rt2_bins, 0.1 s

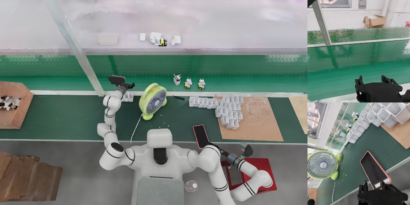R 115 -312 69, 62 53 -58, -23 -58 -78, 41. L 520 228 139, 78 -11 -62, -14 -99 0, 62. Camera -159 22 1133, 47 2 -88, 3 -100 -1

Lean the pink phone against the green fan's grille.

0 122 127 124 137 123 119 92 128 128 128 128 128 128 0
